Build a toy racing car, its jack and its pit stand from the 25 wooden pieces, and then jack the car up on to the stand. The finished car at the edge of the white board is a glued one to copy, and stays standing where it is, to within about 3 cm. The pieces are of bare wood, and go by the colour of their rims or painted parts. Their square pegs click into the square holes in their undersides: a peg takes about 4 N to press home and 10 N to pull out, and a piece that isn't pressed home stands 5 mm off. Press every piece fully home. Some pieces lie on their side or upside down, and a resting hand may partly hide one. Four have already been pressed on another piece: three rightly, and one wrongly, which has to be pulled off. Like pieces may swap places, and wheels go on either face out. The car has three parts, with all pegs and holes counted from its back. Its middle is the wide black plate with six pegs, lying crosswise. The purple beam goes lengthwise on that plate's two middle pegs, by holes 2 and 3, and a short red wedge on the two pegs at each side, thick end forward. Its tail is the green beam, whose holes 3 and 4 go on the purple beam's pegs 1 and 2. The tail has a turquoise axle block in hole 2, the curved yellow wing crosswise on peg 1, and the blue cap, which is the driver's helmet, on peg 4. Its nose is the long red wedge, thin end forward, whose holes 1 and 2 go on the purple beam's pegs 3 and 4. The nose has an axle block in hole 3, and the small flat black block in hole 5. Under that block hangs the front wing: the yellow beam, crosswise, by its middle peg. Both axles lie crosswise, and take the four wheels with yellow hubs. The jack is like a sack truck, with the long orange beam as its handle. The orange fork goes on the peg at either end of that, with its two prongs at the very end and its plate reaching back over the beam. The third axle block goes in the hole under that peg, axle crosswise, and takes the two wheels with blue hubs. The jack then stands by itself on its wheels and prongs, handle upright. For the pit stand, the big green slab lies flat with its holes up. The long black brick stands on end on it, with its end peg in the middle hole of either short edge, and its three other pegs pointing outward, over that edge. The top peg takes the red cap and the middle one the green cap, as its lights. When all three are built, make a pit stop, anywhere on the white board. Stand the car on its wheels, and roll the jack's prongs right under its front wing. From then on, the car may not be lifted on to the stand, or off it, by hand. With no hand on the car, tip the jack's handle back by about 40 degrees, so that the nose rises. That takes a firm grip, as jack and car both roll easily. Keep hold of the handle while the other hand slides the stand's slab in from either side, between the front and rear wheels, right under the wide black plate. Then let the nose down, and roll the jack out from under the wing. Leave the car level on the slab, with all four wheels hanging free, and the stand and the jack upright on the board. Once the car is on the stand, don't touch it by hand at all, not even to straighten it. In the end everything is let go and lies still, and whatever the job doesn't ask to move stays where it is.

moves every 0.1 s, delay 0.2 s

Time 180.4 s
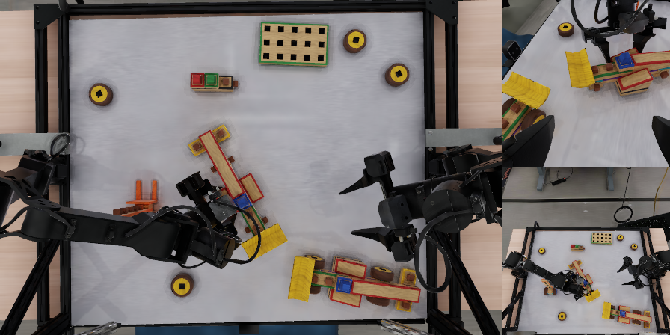C589 R542663234425564481476502597071 L487705234542587525454497589063

R505522560497530492500 L513465524523519513490
R512526559497530492500 L511470526523521516490
R517526559497531492500 L510474527523521517490
R524527556496531492500 L509478527522520518490
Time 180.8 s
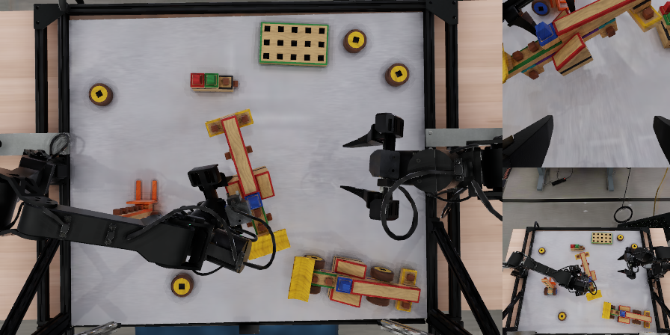C589 R543671258431571510519504598071 L492690243535585540482464592063

R528528553496531493500 L508479527521519519490
R533529549496531494500 L506483526520519520490
R537529546496531494500 L506485526519519521490
R542530541496531494500 L506488526519519523490
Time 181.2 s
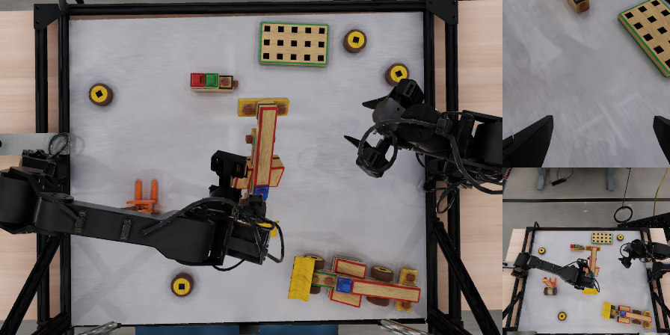C589 R554681280448579533559505581071 L495683253525580555520440578063

R545529538496531494500 L505488526518519524490
R547531532495531495500 L504492525517518525490
R548532529495530496500 L504493524516518525490
R542531522496525496500 L503496525515516526490
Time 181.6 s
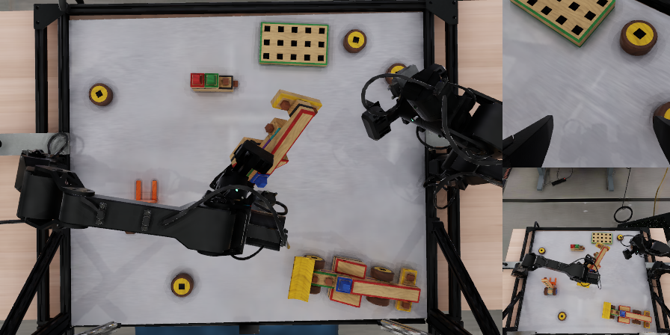C589 R571693296472584546588502548071 L497679263516572568559438552063

R535529517497521497500 L503497524515516526490
R521522511498513498500 L503501523514516528490
R511517508499507499500 L504504523513516528490
R503508505 L503511522512514529490
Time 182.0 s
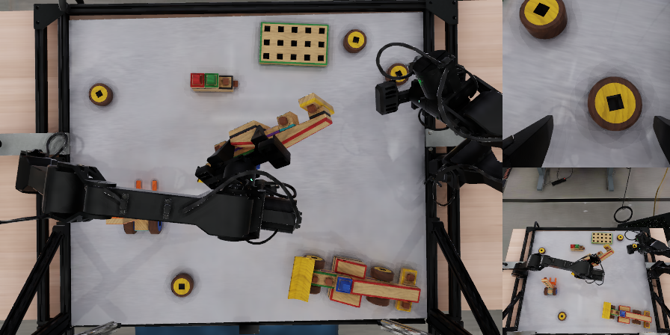C589 R585704304490587548598500520071 L499679272507562578588459525063

R502503502 L503516521512514530490
L502524517509510523490
L500530512506507517490
L500524506503503507490
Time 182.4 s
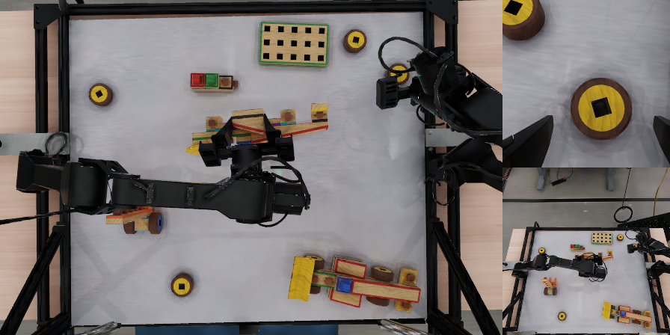C589 R586706305491587548598500518071 L499686281500552585600496503063

L500516502
L501506500
hold
hold
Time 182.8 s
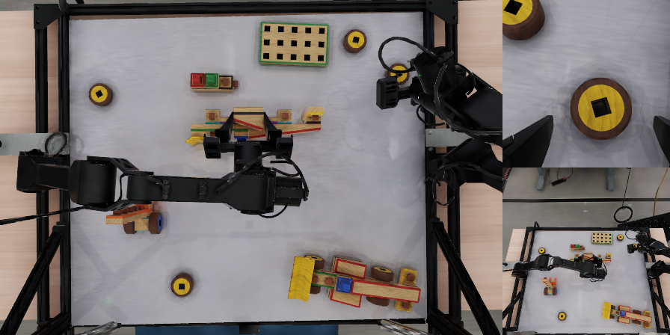C589 R586707305491587548598499518071 L499693282499550587600501500063

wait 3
R499508505
R498515509
R498517510
R498515509
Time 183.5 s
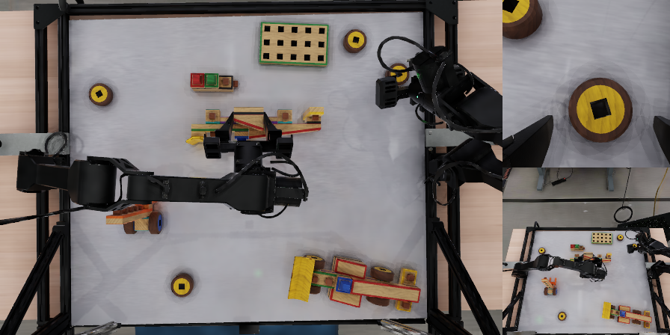C589 R586709306492587548598499518071 L499693282499550587600501500063

R499508505500500500460
R500503501500500500460
R500501499500500500460
R500500500500500500460
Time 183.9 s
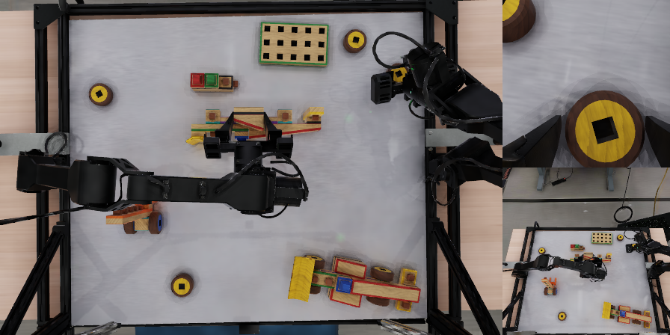C589 R585713309491587548598500518051 L499693282499550587600501500063

R501501500500500500460
R500501500500500500460
hold
hold
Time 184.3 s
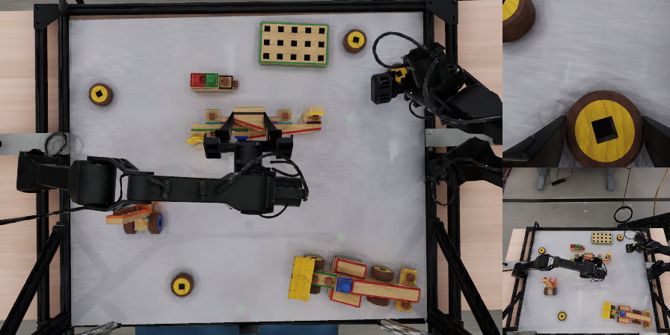C589 R585713309491587548598500518051 L499693282499550587600501500063

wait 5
R499491500 L500500500500500500515
R498481501 L500500501500500500515
R485467503501493500490 L500495492500500500514
R472460503501487501490 L499490484
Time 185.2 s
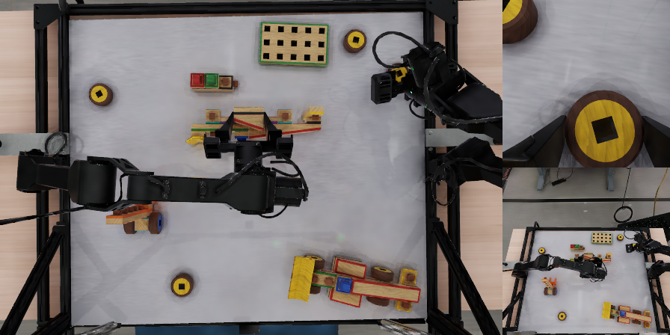C589 R585710308492588547598499519051 L499694282499550587600501500075

R458458501500480501490 L497483482
R450462497500477500490 L495480485
R445466492500475500490 L482480499497495498500
R443471489500474500490 L471481510495490495500
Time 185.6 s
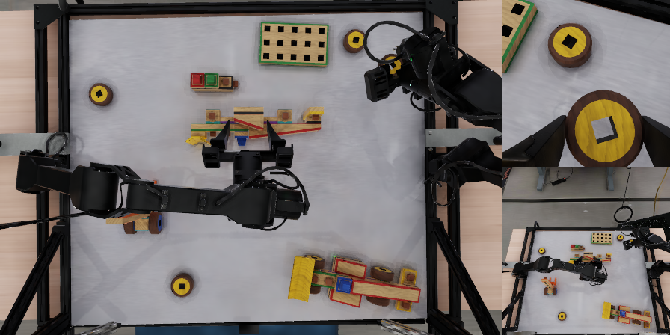C589 R570695308480587544591500542051 L499688276499549587600501500078

R443477484501473500490 L459489527491481491500
R442480480501473500490 L454496537488475487500
R443486475501474500490 L450501541487471485500
R442491471500474500490 L449503538488470484500
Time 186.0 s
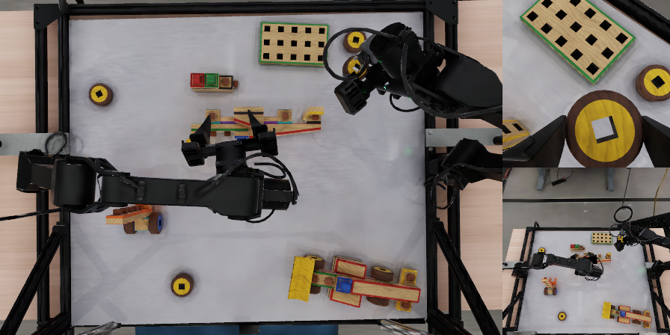C589 R547685302465587534570500571051 L484683285486559579597491524078

R445499467501475500490 L446506533488467483494
R447503465501475501490 L444508530488466482494
R458511469501480501490 L441511523489463481500
R467516473500484501490 L440512519489461481500
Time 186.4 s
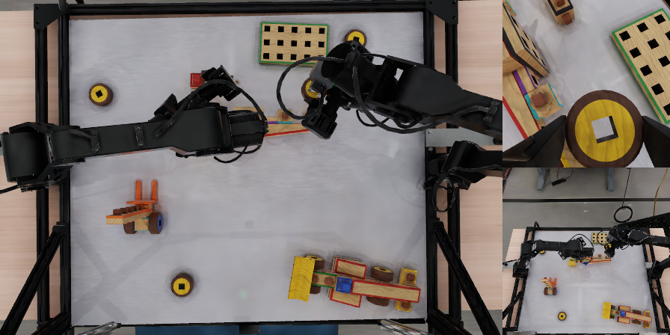C589 R526685288456587520541499591051 L462684299471576558572477566073

R481518484500491501490 L441513511490459480500
R491516492501495500490 L443514506491459480500
R498509498 L446516499491459480500
R499502500 L449518494491458480500
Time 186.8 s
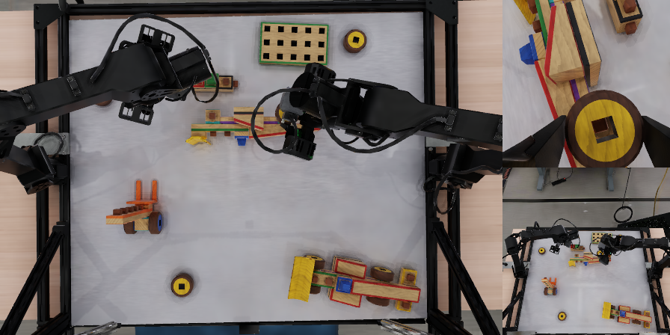C589 R518691280452587513526500596051 L438689304470590530518475595072

L455520488492457480500
L460522485492457481500
L469524485493463483500
L476525485495469486500
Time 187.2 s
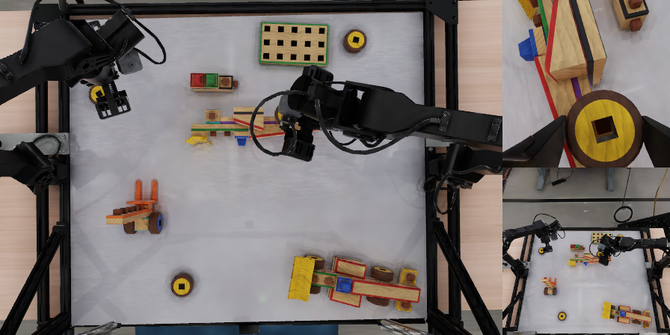C589 R518692280453587513525500597051 L418697300486599506456488589072

L487522489497481491500
L493518494498490495500
L498509498499497498500
L499503499
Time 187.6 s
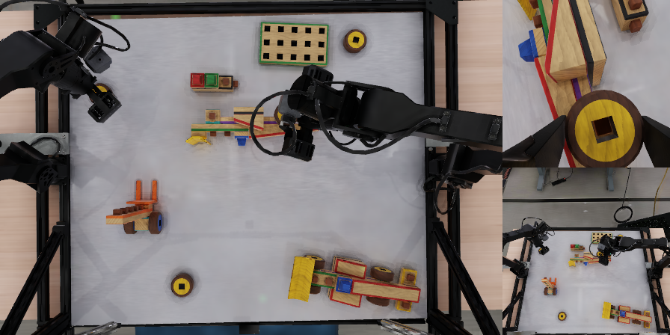C589 R517692280453587513525500597051 L411706296499600499430500572072

hold
hold
R500502500 L501506500
R500504501 L500514500
R500505500 L500515500
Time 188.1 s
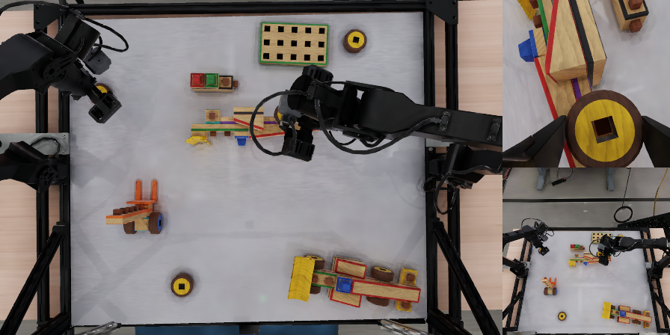C589 R517692280452587513525500597051 L411707296500600498430501571072

R500504500 L500513500
R500503500 L500507499500500500460
R500503500 L500503500500499500460
R501504500 L500501500500500500460
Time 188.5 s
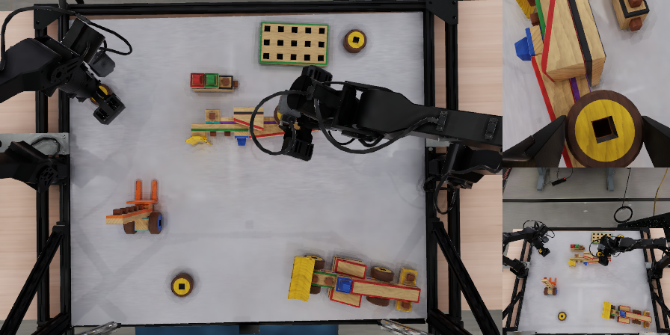C589 R517693280452587513525500597051 L411712296500600498430501571060

R500504500 L500500500500500500460
R500507500 L500500500500500500460
R501508499 L500500500500500500460
R502510499499501499490
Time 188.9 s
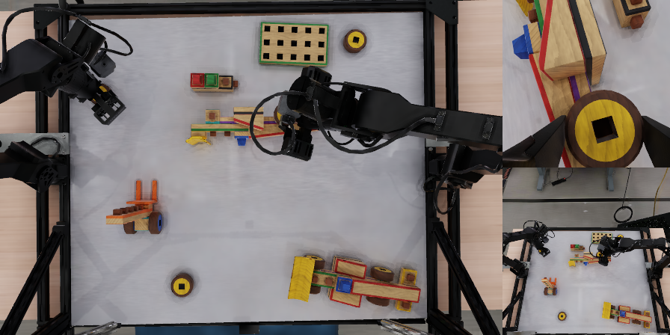C589 R517695280453587513525500597051 L411712296500600498430501571051

R502512499499501497490
R502508499500501500490
R502505499501500504490
R502505499500500502490
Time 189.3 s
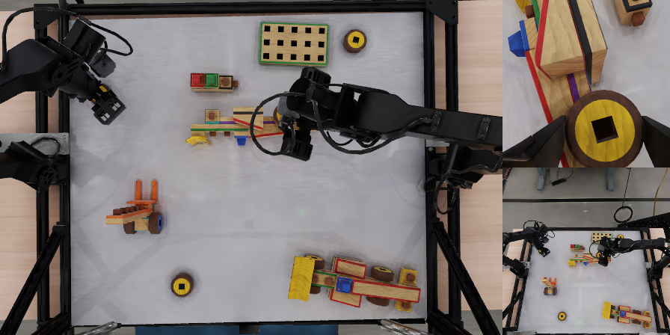C589 R517696280452586514526499597051 L411712296500600498430501571052

R503506499499500497490
R501501500499500496490
R500497500
hold
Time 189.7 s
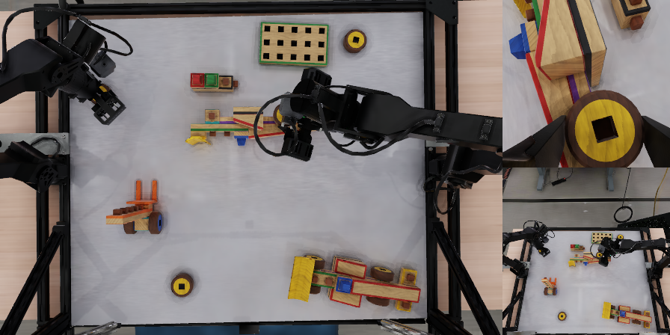C589 R517696281450586514526499596051 L411712296500600498430501571052

hold
hold
hold
hold
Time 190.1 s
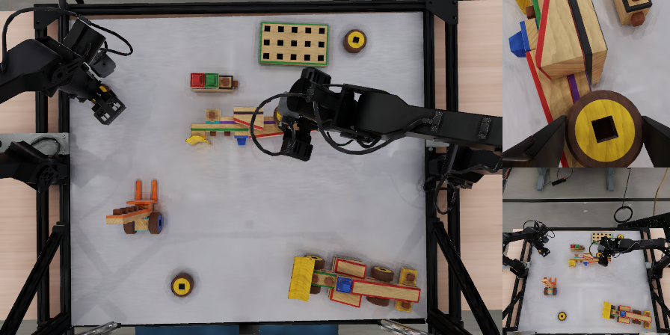C589 R517696280452587513526499597051 L411712296500600498430501571052

R500500500500500500515 L502490501
R500500500500500500515 L503479502
R506492498500500500514 L520467507500505500490
R510482496 L536461511500509500490
R513469493501500502500 L551462511501511499490
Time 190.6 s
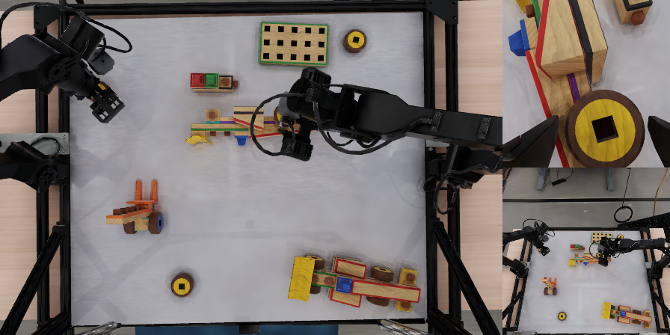C589 R518696280452587513526499597065 L414705297499600498431501573052

R513461490502500504500 L556467506500512500490
R505454485505500511500 L561473499500513500490
R498451481507501516500 L563476494501513499490
R490467486505501513500 L563481487501513499490
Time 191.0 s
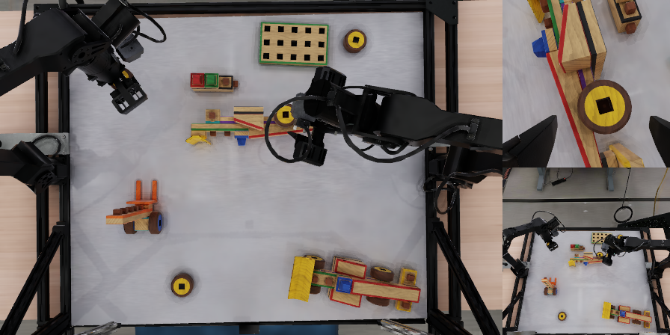C589 R522681276447583516526498597065 L436692300499600498445501584052

R486485494502500508500 L562485481500513500490
R491497499501500503500 L560491473500513500490
R497499499 L558494469500513500490
L548502468500511500490
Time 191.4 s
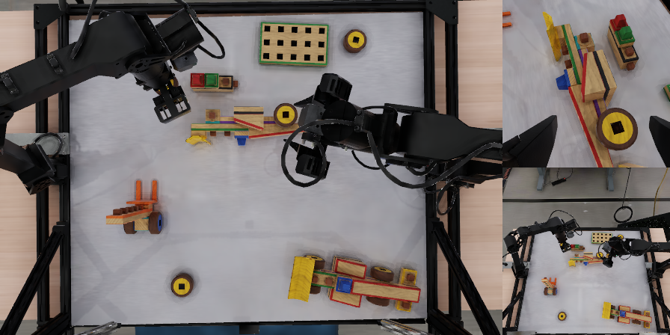C589 R517672273436574520527497596065 L462686293499600499461501592052

L539508470500510500490
L523513480500506500490
L512514489500503499490
L504509496
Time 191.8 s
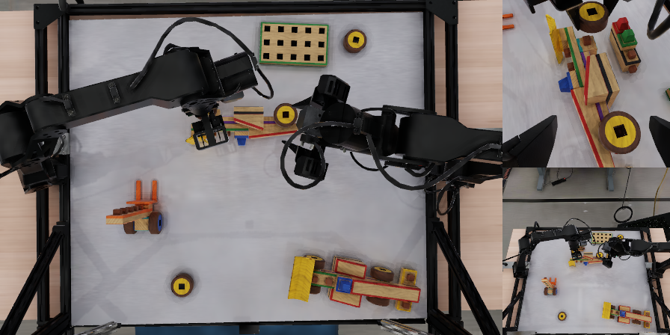C589 R517672273436574520527497596065 L477689283499600499473501596052

L502503499
hold
hold
hold
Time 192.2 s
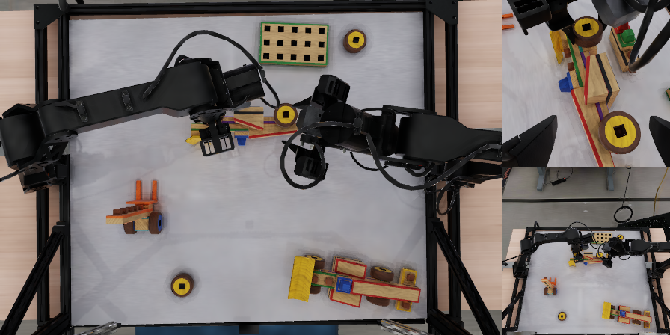C589 R517672273436574520527497596065 L479692281499600499475501597052

hold
L499502500
L499504500
L499504500
L500503500
L500502500
L500503500
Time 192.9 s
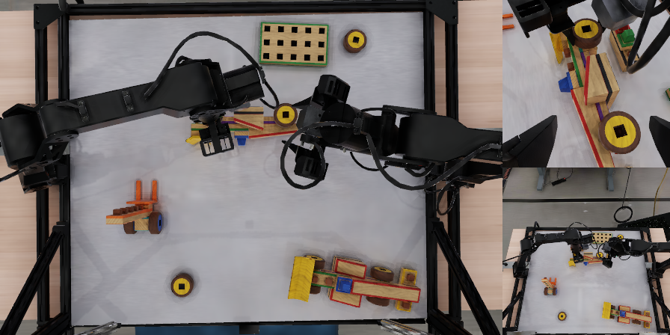C589 R517672273436574520527496596065 L479693281499600499475501597052

L500503500
L501503500
hold
hold
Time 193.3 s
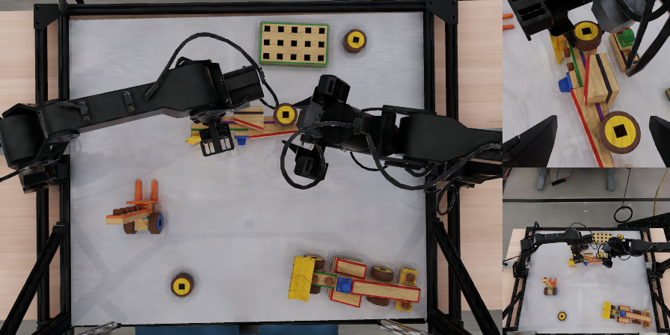C589 R517672273436574520527496596065 L479694281499600499475501597052

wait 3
L499503500
L499506500
L500508500500500502490
L499509500499500505490
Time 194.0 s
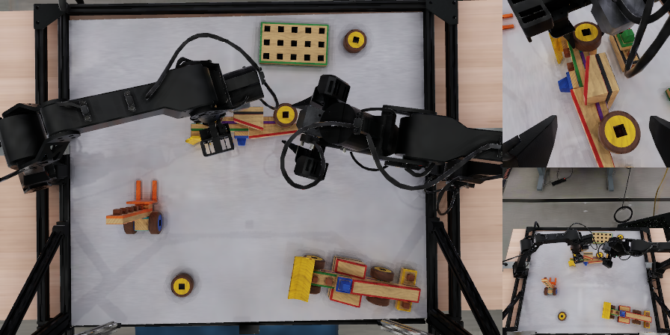C589 R517672273436574520527496596065 L479695281500600499475501597052

L499506500500500500490
L499504500502500494490
L499504500501500497490
L499503500499500503490
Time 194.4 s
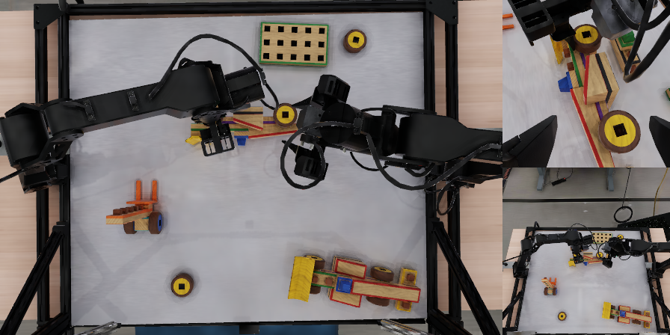C589 R517672273436574520527496596065 L479696281501600500475501597052

L500500500499500503490
L501497501
hold
hold
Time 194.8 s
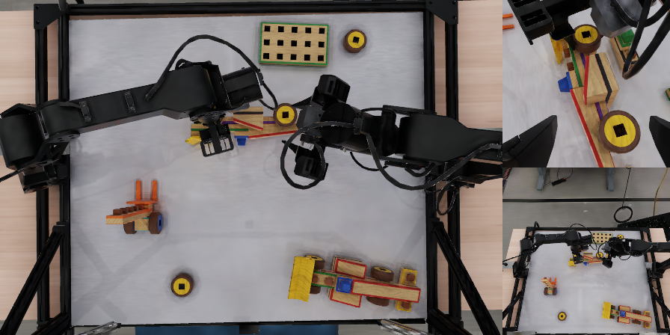C589 R517672273436574520527496596065 L479696281500600499475501597052

hold
hold
L500500500500500500515
L500500499500500500515
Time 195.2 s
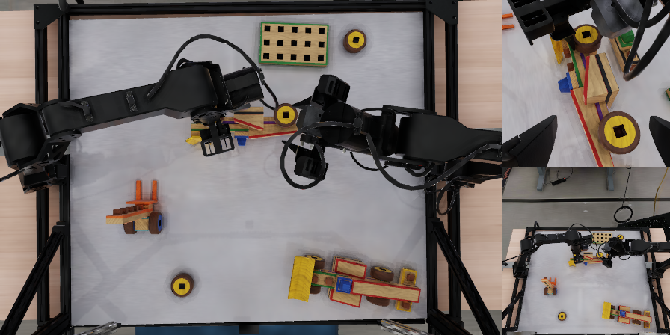C589 R517672273436574520527496596065 L479696281499600499475501597052

L500490500500500500514
L500481500
L499470508498501494500
L498465515495502488500
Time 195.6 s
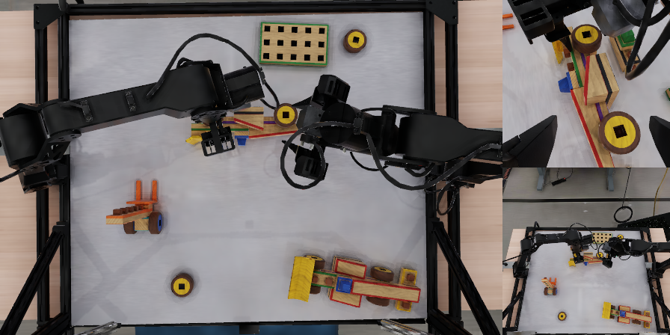C589 R517672273436574520527496596065 L479693281499600499475501597066

L489478533494506474500
L482494545494510462500
L475513543501511460486
L472520534508511462486
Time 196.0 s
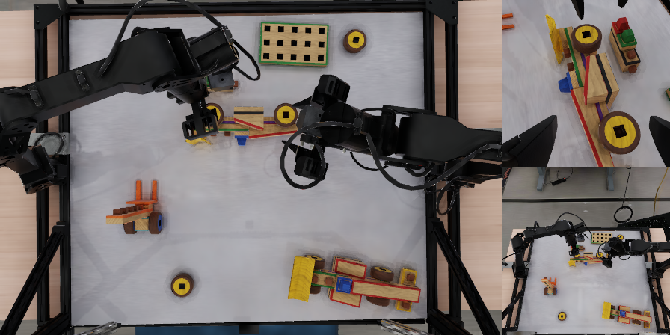C589 R517672273436574520527496596065 L474685293530595491484514598066

L476526518511508471491
L481526509511506478500
L494521501508504488500
L502517500504502494500
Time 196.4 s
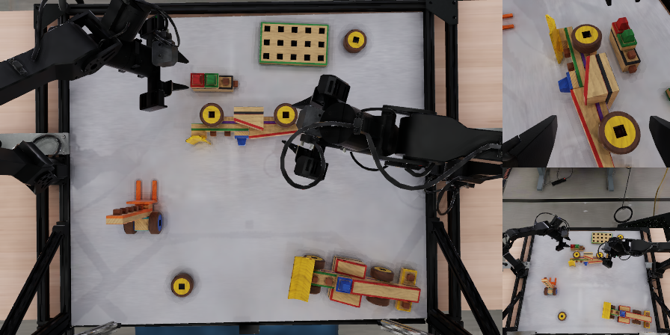C589 R517672273436574520527496596065 L464694302566575496500505600053

L505507499502501497500
L501503499
hold
hold
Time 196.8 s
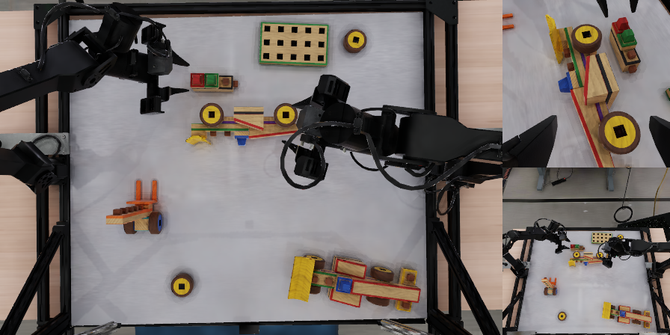C589 R517672273436574520527496596065 L465699302570572498503501600053

hold
L506504499
L511510499
L517517499
L520519499
L521520499
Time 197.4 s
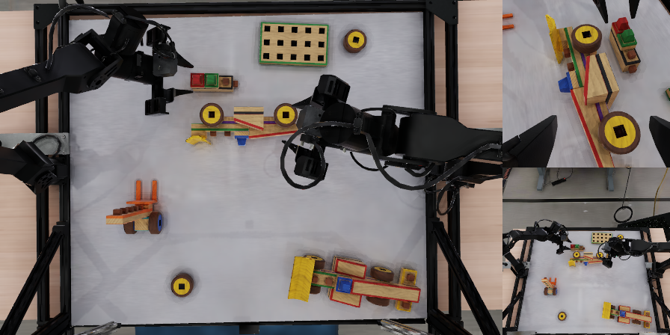C589 R517672273436574520527496596065 L468702302570572498503501600053

L521520500
L516516500
L511511500
L505505500500500500460
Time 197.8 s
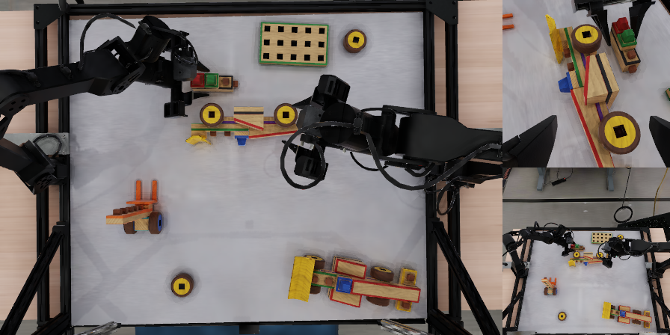C589 R517672273436574520527496596065 L476710302570572497503501600053

L502502500500500500460
L501500501500500500460
L501499501500500499470
L500500500500500500470
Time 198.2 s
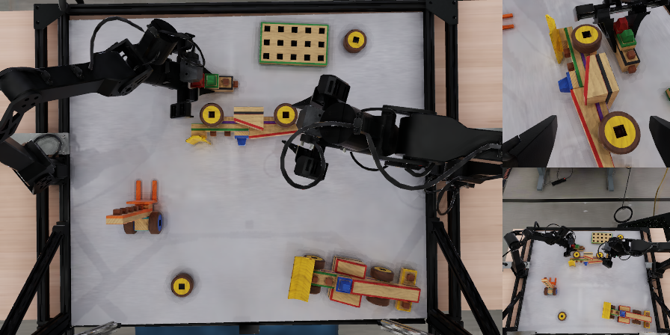C589 R517672273436574520527496596065 L477711302570572498503501600031

L500500499500500500470
L500499500
hold
hold
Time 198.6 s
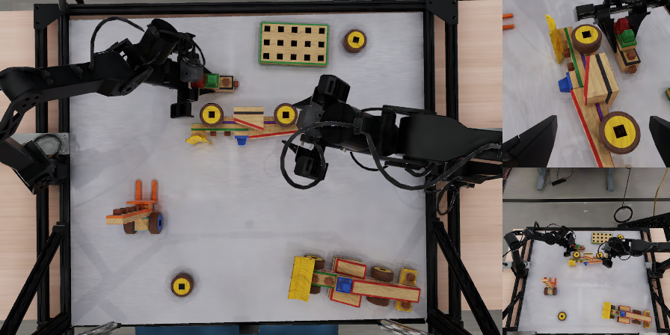C589 R517672273436574520527496596065 L477711302570571498503501600031

hold
R504492504500502500500 L501489501498498500490
R508484508500505500500 L503479502497496500490
R522493522499513500500 L511473508485485501490
R535506534499521500500 L518473513473474501490
R543521540499525500500 L522475516466467501490
R544528539499526500500 L522480516465466501490
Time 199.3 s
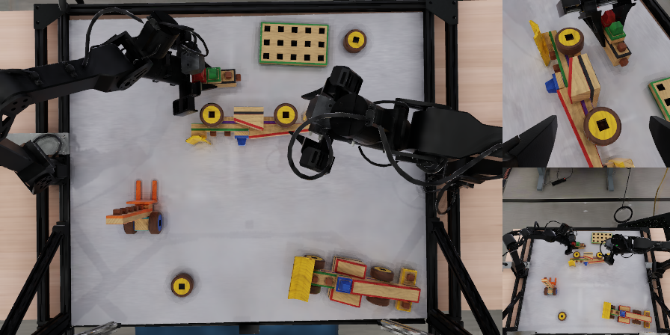C589 R525670281441575530542497591065 L481702305570571497483520597031

R534530535500522501500 L522484514465466502490
R524529532500519501500 L522485514465466502490
R509521523500511501500 L521486514465465502490
R499515516500505500500 L521487514464465502490
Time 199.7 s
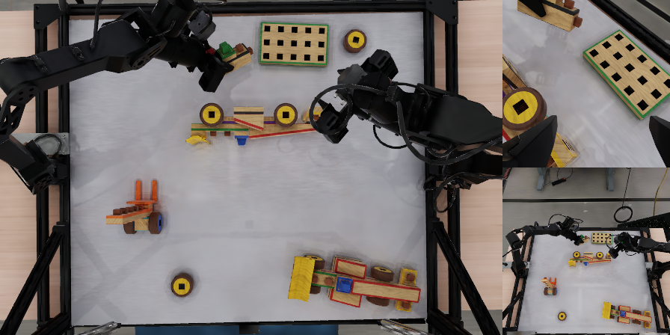C589 R539681296452574547568497573065 L490696310571571497444559558031

R497507507 L520489513464465501490
R499502502 L519490514464465502490
L519490513465466502490
L518491512465466502490
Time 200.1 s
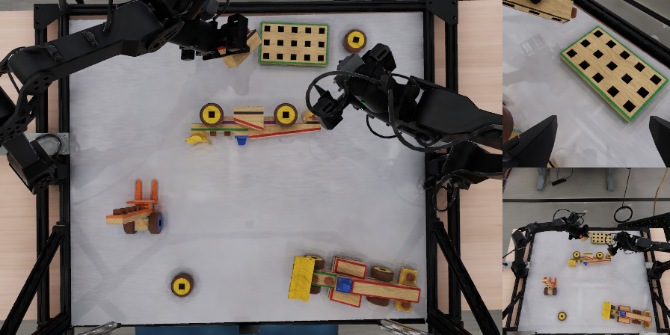C589 R539685300455574550572497570065 L497692316571570497430571491031

L518493512464465502490
L517494512464465502490
L516496511464465502490
L515498511465466502490
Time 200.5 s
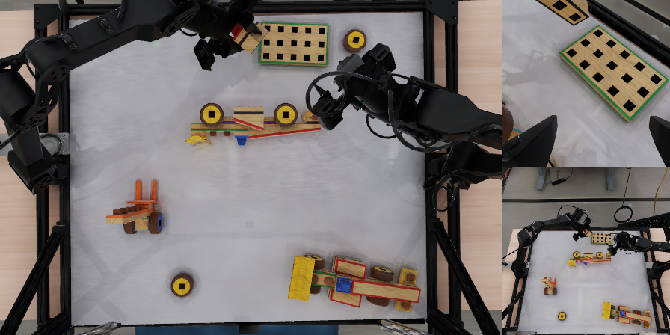C589 R539685300455574550572497570065 L504689321571570498449549429031

L513504509468469502490
L512506508472473501490
L508511505482482501490
L505514503489489501490
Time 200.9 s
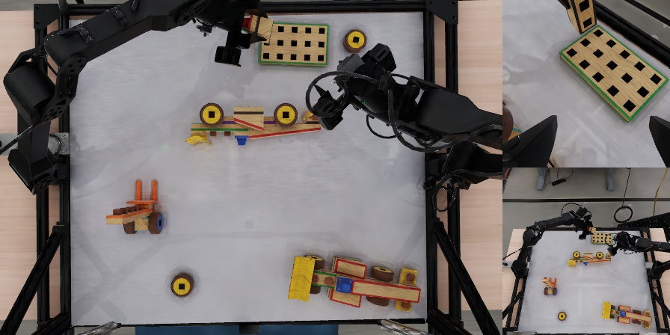C589 R539685300455574550572497570065 L510690324571571498487510401031

L502509501496496500490
L501504500
hold
hold
